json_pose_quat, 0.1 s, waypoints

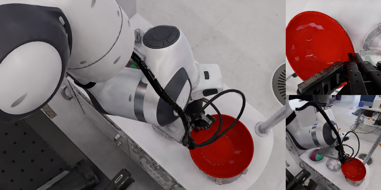R 588 -120 105, 4 -38 -92, -8 92 -38, 6. Camera 322 -206 1036, 23 24 -94, 72 -69 0
{"arm": {"position": [0.588, -0.120, 0.105], "rotation": [0.010, -0.044, 0.980, -0.196], "gripper": 0.006}}

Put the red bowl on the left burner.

{"arm": {"position": [0.575, -0.045, 0.106], "rotation": [0.005, -0.038, 0.980, -0.197], "gripper": 0.000}}
